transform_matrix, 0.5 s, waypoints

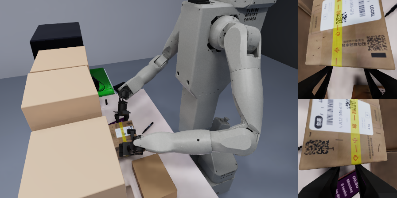R 509 -78 65, 26 54 -80, 96 -7 26, 39. L 517 142 64, 16 -57 -80, -97 7 -24, 80. Camera 642 845 900, -27 -78 -56, -94 33 0
right matrix: -0.082 0.962 0.261 0.509 0.840 -0.074 0.537 -0.078 0.536 0.263 -0.802 0.065; gripper: 0.039
left matrix: -0.188 -0.969 0.158 0.517 -0.817 0.065 -0.572 0.142 0.545 -0.237 -0.805 0.064; gripper: 0.080

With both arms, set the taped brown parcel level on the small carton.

right matrix: -0.093 0.962 0.256 0.508 0.825 -0.069 0.560 -0.071 0.557 0.263 -0.788 0.113; gripper: 0.040
left matrix: -0.199 -0.966 0.166 0.517 -0.809 0.066 -0.585 0.135 0.554 -0.250 -0.794 0.110
